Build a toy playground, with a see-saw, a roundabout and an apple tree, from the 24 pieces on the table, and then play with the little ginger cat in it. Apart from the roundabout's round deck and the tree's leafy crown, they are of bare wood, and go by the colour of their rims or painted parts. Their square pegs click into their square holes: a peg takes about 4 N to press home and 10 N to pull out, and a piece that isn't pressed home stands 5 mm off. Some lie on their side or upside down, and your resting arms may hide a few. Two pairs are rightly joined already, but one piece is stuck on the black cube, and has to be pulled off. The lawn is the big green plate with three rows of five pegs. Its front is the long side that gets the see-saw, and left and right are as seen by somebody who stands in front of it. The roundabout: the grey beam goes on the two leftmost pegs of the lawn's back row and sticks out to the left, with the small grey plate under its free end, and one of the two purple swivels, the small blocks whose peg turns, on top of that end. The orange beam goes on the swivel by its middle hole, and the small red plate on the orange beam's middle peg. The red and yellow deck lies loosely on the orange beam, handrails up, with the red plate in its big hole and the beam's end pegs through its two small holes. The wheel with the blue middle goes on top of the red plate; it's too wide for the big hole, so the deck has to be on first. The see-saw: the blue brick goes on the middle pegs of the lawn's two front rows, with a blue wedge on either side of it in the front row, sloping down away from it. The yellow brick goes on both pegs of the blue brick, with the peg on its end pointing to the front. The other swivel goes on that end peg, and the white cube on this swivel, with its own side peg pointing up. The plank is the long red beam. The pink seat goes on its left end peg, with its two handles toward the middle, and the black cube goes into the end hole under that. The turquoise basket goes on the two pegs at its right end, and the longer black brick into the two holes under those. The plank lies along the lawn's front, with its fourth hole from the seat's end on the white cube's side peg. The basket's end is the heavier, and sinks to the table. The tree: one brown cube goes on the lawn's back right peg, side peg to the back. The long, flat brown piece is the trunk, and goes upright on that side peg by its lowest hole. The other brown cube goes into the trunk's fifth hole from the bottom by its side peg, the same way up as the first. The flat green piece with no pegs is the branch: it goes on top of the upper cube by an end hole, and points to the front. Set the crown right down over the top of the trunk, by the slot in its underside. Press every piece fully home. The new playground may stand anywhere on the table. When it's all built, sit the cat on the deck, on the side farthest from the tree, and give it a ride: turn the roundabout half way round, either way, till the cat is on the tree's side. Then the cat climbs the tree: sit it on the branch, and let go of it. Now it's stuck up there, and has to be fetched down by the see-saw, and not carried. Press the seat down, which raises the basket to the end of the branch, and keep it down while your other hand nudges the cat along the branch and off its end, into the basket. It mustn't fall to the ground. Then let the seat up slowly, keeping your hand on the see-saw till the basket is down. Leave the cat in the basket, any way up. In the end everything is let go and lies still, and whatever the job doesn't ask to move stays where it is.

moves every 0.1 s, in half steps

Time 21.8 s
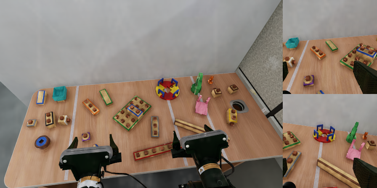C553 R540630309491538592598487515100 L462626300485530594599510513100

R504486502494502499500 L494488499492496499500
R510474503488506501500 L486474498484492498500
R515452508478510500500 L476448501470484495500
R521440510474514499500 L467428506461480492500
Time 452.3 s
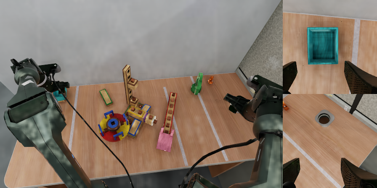C553 R587619317532587538576501435061 L403649360494597524598501520072

R557482498505506490500 L502502502
R538482500505504492500
R526482503505504494500
R515482506504502496500
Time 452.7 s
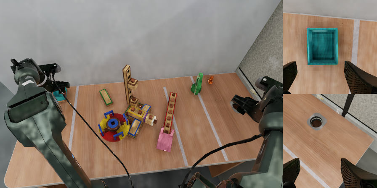C553 R593619316535586537574499433061 L403650360495597524598500519072

R511482507506500497500
R509482509506500497500
R507482509506500497500
R507482509506500497500
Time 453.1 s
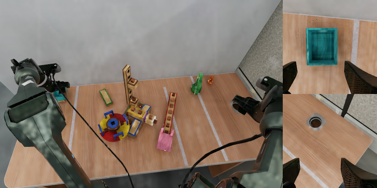C553 R593618316535586537574499433061 L403650360495597524598500519072

R507482509506500497500
R505486507
R504490504
R502494502
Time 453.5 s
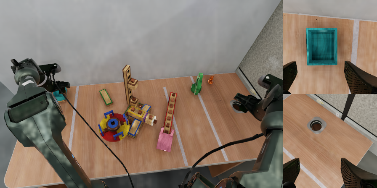C553 R594617317536585539574499433061 L403650360495597524598500519072

hold
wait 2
L500508502
L502516504
L501528506
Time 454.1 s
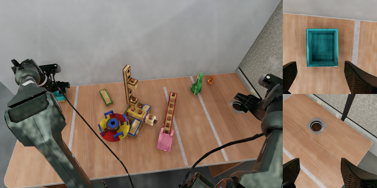C553 R594616317536585539574499433061 L403651361495597525598500520072

L501536508
L499538506
L501536506
L504526504
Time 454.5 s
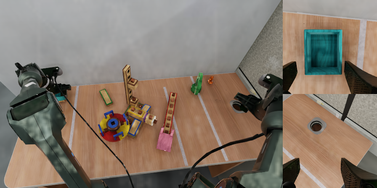C553 R594616317536585539574499433061 L402656362494597525598500520072

L506518503
L506510501500500500460
L506506501498500500460
L508506501498500498460
